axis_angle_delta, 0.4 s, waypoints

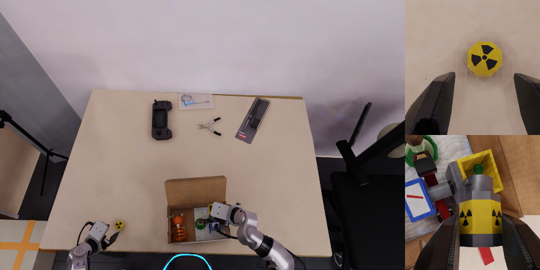R 283 -108 104, 29 39 -87, 95 -21 22, 30. L 202 322 45, 61 -33 -72, -48 -88 0, 48. Camera 67 -23 1098, 48 1 -87, 5 -100 2

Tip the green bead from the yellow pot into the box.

right position: 0.5 0.2 0.8; rotation: -0.96 0.27 -0.06 11.6; gripper: 1.5
left position: -0.1 0.0 0.3; rotation: -0.96 -0.26 0.03 0.6; gripper: 5.0
